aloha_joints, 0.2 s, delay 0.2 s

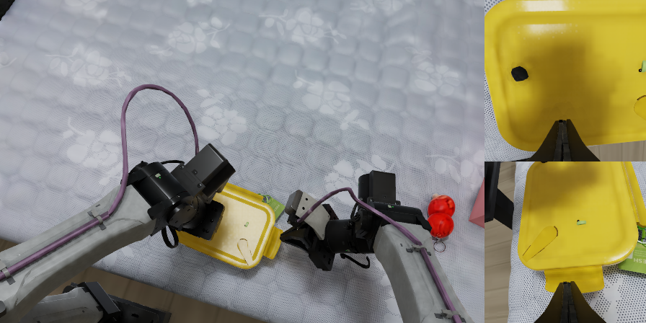R joints 8 93 52 -50 -51 -69, 234 -69 103, -11 76 -63, 95 -11 -30, 0. L joints -30 80 54 -55 2 -23, 222 98 104, 13 -10 -99, -12 -99 9, 0. Camera 81 -24 806, 37 11 -92, 28 -96 0
[-0.518, 1.396, 0.943, -0.961, 0.027, -0.410, 0.00, 0.133, 1.617, 0.904, -0.881, -0.885, -1.203, 0.00]

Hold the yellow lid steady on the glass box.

[-0.512, 1.403, 0.949, -0.971, 0.061, -0.408, 0.00, 0.141, 1.665, 0.934, -0.923, -0.888, -1.205, 0.00]
